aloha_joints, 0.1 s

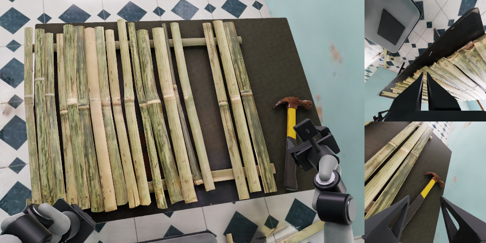R joints 33 34 34 -143 -16 46 -44, 424 -386 130, 74 -7 -66, 35 -81 47, 67. L joints -82 53 -121 -103 -106 -17 0, 282 206 72, 17 -23 -96, 72 69 -4, 7. Camera 229 98 870, 33 -20 -92, -13 -98 16
[-1.436, 0.924, -2.104, -1.797, -1.844, -0.294, 0.000, 0.08, 0.579, 0.602, 0.588, -2.496, -0.285, 0.808, -0.773, 0.75]

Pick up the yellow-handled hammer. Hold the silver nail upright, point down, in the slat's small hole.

[-1.388, 0.934, -2.103, -1.720, -2.112, -0.202, 0.166, 0.10, 0.489, 0.446, 0.537, -2.425, -0.257, 0.951, -0.692, 0.68]
